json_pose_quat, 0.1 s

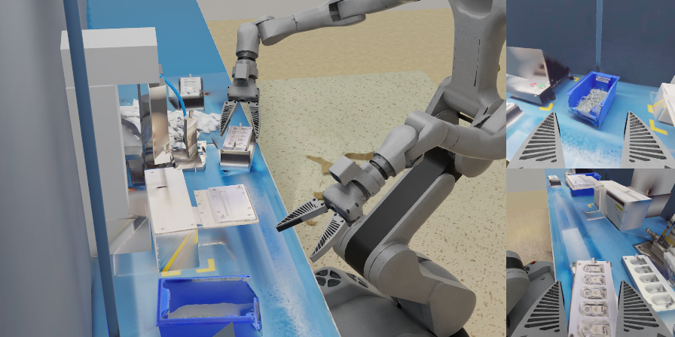R 266 -423 80, 46 58 -67, 78 -63 -1, 101. L 511 243 186, 89 2 -46, 1 -100 -1, 119. Base. Camera 1258 1273 1143, -45 -73 -52, -85 52 0
{"right": {"position": [0.266, -0.423, 0.080], "rotation": [0.177, -0.825, -0.395, -0.362], "gripper": 0.101}, "left": {"position": [0.511, 0.243, 0.186], "rotation": [0.009, -0.853, -0.001, -0.522], "gripper": 0.119}, "base": [0.000, 0.000, 0.000]}

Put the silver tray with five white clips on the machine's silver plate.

{"right": {"position": [0.271, -0.418, 0.071], "rotation": [0.178, -0.825, -0.394, -0.364]}}
